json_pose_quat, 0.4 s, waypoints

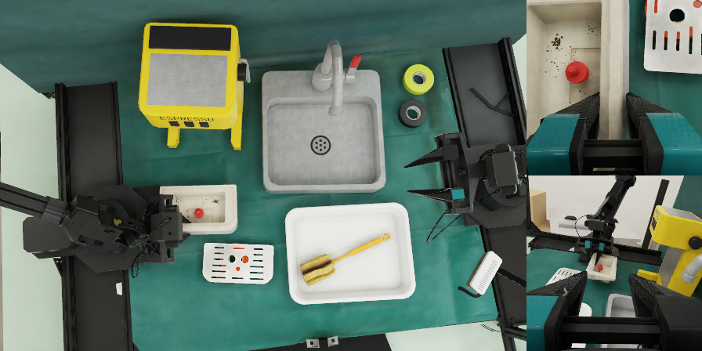R -1 -181 304, -1 100 2, 99 1 11, 42. L -25 284 53, -1 -63 -78, -100 6 -4, 19. Camera -130 118 1218, 18 -2 -98, -11 -99 0
{"right": {"position": [-0.001, -0.181, 0.304], "rotation": [0.479, -0.465, -0.525, -0.528], "gripper": 0.042}, "left": {"position": [-0.025, 0.284, 0.053], "rotation": [0.230, 0.640, -0.692, 0.244], "gripper": 0.019}}

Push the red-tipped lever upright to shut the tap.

{"right": {"rotation": [0.479, -0.465, -0.524, -0.528]}, "left": {"position": [-0.028, 0.285, 0.024], "rotation": [0.217, 0.623, -0.711, 0.244], "gripper": 0.000}}
